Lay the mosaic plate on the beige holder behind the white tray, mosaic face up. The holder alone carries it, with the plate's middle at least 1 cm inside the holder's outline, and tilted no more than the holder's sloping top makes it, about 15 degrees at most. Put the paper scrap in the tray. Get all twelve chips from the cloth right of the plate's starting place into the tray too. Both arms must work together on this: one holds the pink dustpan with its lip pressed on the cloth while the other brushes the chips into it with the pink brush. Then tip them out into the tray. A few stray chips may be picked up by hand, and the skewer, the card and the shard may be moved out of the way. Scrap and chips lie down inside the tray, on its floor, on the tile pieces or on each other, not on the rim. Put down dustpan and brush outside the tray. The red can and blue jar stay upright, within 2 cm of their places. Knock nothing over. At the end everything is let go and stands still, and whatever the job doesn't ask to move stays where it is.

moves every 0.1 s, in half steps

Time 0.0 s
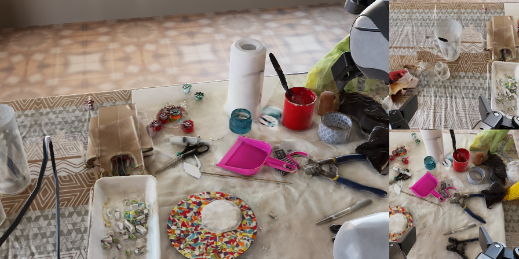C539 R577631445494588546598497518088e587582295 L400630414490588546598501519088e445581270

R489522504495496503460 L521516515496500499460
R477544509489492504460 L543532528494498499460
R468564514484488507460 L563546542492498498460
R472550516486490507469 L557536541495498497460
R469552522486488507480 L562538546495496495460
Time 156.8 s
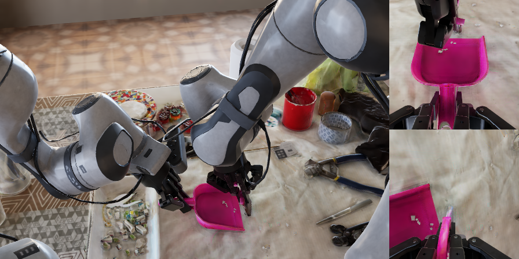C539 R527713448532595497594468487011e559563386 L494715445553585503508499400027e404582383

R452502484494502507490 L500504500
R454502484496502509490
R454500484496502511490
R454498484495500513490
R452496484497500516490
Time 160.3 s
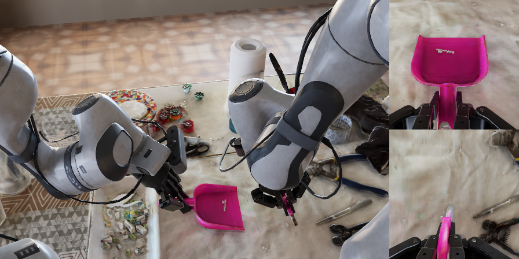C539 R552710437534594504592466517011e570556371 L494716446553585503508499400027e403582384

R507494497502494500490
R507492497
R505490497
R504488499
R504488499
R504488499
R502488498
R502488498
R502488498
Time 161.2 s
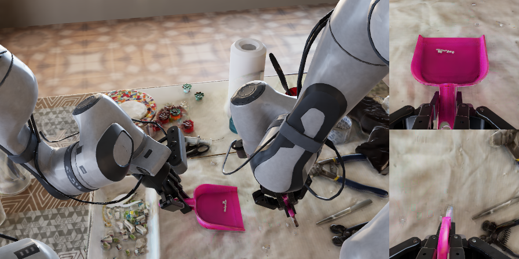C539 R553710437534594505592466519011e571556370 L495716445553585503508499400027e403582384

R502488498
R502490498
R502494498
R502496498
hold
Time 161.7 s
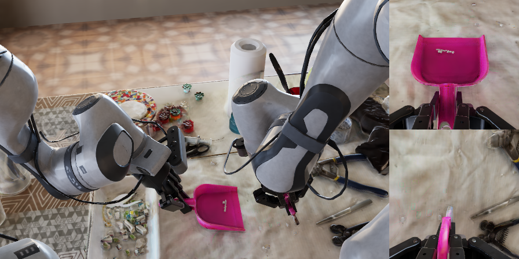C539 R553709437533594506592466519011e572556368 L495716445553585503508499400027e403582383

hold
hold
hold
R500482500 L498486502
R500462500 L498472502
R500466500 L498464502
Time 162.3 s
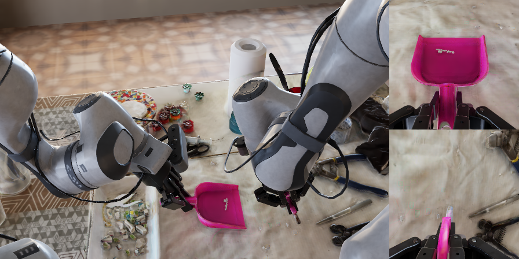C539 R554707437534594506592466520011e572556367 L495714446553585503507499400027e403581383

R496476501504500501490 L494460499
R494492499 L496474483500502502490
R495506495506498501490 L500486469
R493512494506498501490 L511496447499506504490
R492514498508498502490 L518500436499508504490
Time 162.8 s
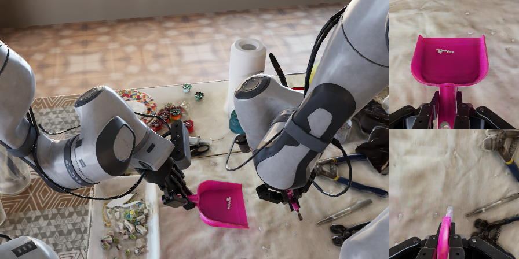C539 R554705437534594508591465521011e573555364 L497710442552585502505499400027e404578380

R490512500508500502490 L516498446500508502490
R489518502507502504490 L512498455502506502490
R489524504505502503490 L508496465
R489524504505502503490 L505496478
R489530504 L500504490
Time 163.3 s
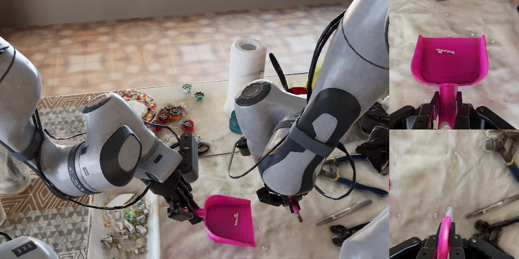C539 R554707436534594510591465521011e573555365 L500711433551586497500497400027e406576378

R489532504 L498510502
R489530504 L497512505
R487530503 L498516508
R487530503 L502518511
R487526505 L506514510506500499490
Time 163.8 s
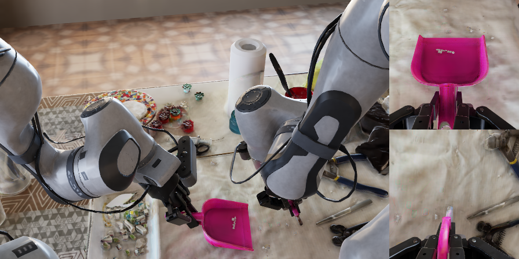C539 R555709436534593511591465521011e572556367 L499712432550586498501497400027e406576379

R487526505 L508512510507500497490
R487526505 L508512510507500497490
R486526507 L506510511505500497490
R486528507 L506508511
R486526507 L506506511505500497490
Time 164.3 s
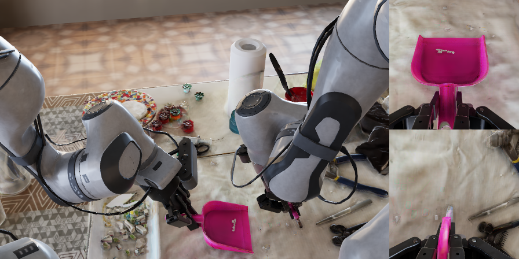C539 R555711436534593511591465521011e572556369 L499714431550587498501497400027e407577379

R486522509 L508504512505500497490
R486518509 L508504512505500497490
R483516511 L508504510505500497490
R483516511 L507502508
R483516511 L505502505
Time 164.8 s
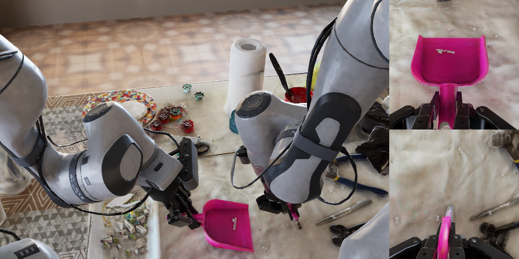C539 R554712436533594511591465520011e571556370 L500714433550587500501499400027e408577380

R488514508 L503502505
R491512504
R495506503
R496504499
R498504498
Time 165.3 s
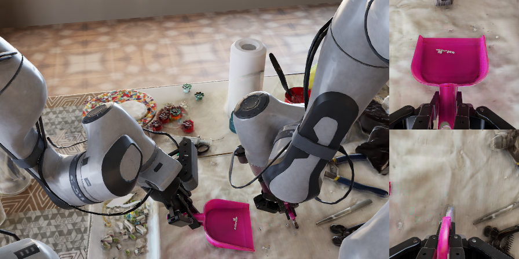C539 R553713437533594511592466519011e571557372 L500715433551586500501500400027e407578381

R498504498
R498504498
R498504498
R498504498
R498504498
R498504498
R498504498
R498504498
R495504497
R493504496502498500490
R489504496
R485504495
R479504491
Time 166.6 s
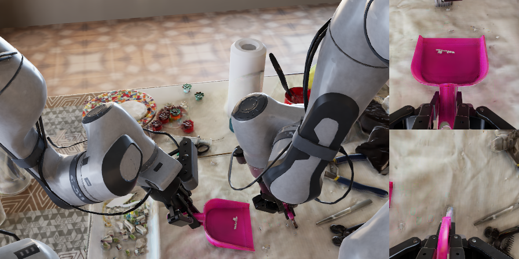C539 R552713437533594513592465519011e570557372 L500715433551586500501500400027e407578381

R477504491
R474504488
R474504488
R472504486
R472504486
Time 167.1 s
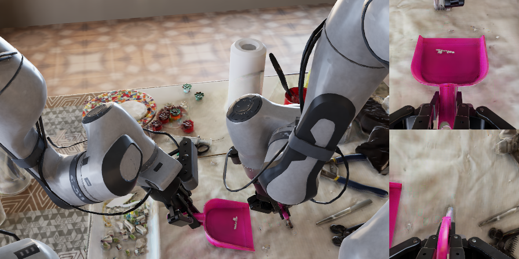C539 R549713437533594514592465520011e570557373 L500715433551586500501500400027e407578381

R471504483 L498500498
R471504483
R469504481
R469504481 L498502498
R472504480
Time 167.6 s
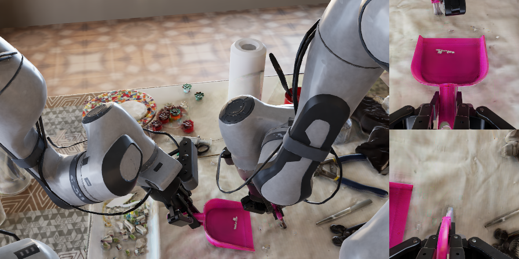C539 R546713437532593515592465520011e569557373 L500715433551586500501500400027e407578381

R472504480
R472504480
R472504478496504499490
R472504478496504499490
R474504478496504499490
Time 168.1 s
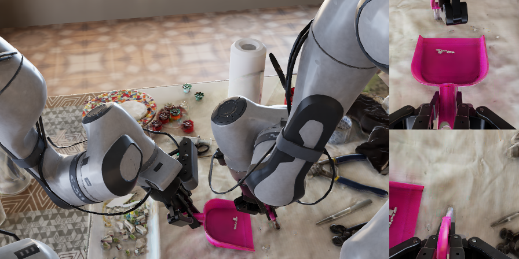C539 R542713437532594515592466520011e567558374 L500715433551586500501500400027e407578381

R474504478494504499490
R474504478494504499490
R474504478494504499490
R474504476
R474504476
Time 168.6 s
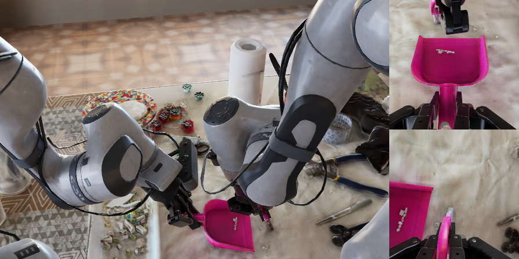C539 R538713436532594515592466520011e566558374 L500715433551586500501499400027e407578381

R474504476 L500502500
R476504476496502501490
R476504476
R476504476495504503490
R474504476495504505490
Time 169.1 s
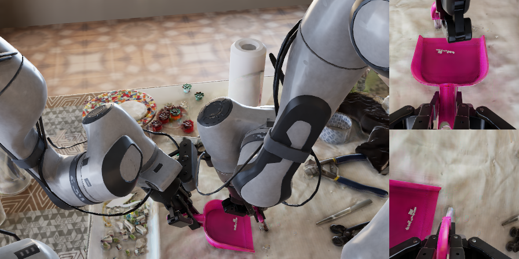C539 R536713435531594515592466520011e566558374 L500715433551586500501499400027e407578381

R474504478494504507490
R474502478494502509490 L500502502
R474502478492502510490 L500504502
R474502478492500510490 L500504502
R474502478494498511490 L502504502
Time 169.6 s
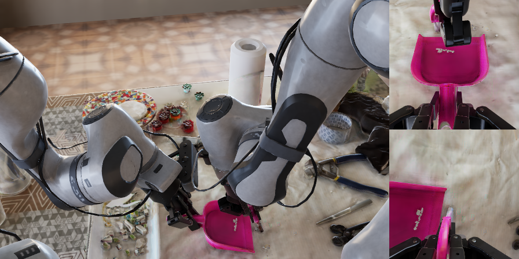C539 R533713435528595513594470518011e565558374 L500716432551586500501499400027e407578381

R474502476494498511490 L501502504
R474502476494496511490 L501502504
R476502476493496513490 L503502505
R477502475493496515490 L503502507
R475500474492496517490 L505500505
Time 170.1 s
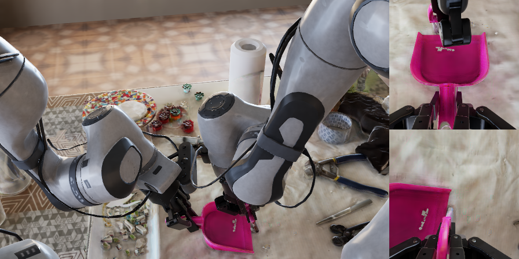C539 R530713435525596511595474518011e565558374 L499717432550587499501499400027e408578381

R473498474492496519490 L507498506
R471496473494496519490 L511496506
R469494473495496522490 L513494505
R467494472495496522490 L513494505
R467492472495496523490 L513494505
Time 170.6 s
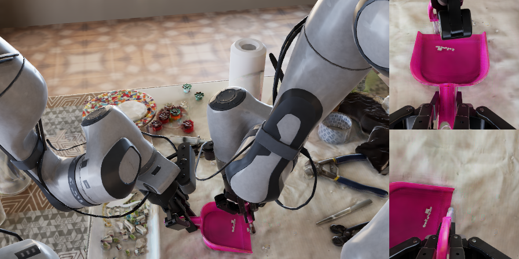C539 R529713434518598509596480519011e566558373 L498717432550587499501499400027e408578382

R463492474497496524490 L513494505
R459492473496494526490 L513494505
R457492472496494526490 L513494505
R500500500500500500490 L500500500500500500490
R500500500500500500490 L500500500
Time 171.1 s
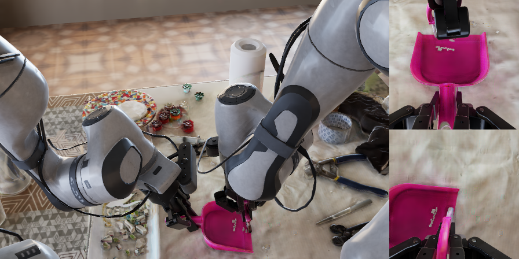C539 R528712435512599507598487517011e567557372 L499717433550587500500500400027e408578382

R512502501
R512502501
R512502501
R510502500
R511502498
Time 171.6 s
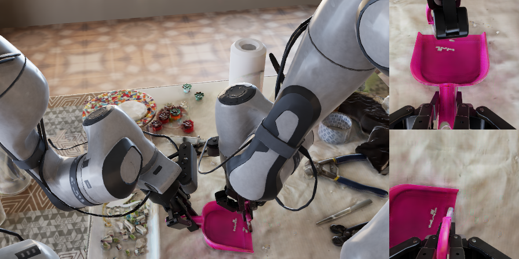C539 R528712435513599507598486517011e567557373 L499717433550587500500500400027e408578382

R509502498 L496502499
R507502497 L496502499
R507502497 L496502499
R507502497 L496502499
R504504489501498496490 L496504499
R502504482502496492490 L496506499
R500506473501494488490 L496508499
R497506467501494486490 L496508499
